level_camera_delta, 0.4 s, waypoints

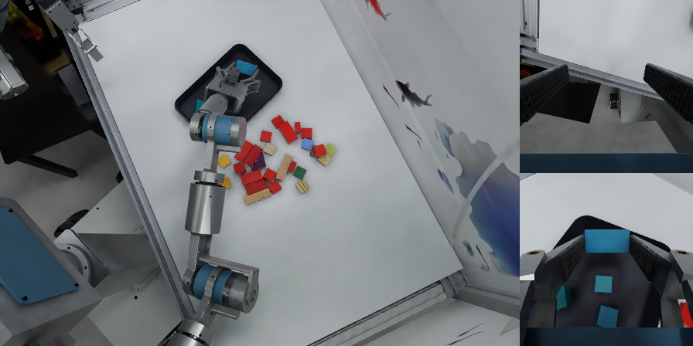R -42 1021 457, 23 71 67, 95 0 -33, 57. L -442 937 485, 1 100 -1, 67 -1 -74, 92. Camera 1096, 0 99 16, 100 0 0

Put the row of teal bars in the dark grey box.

R500509501500501500459 L501498501
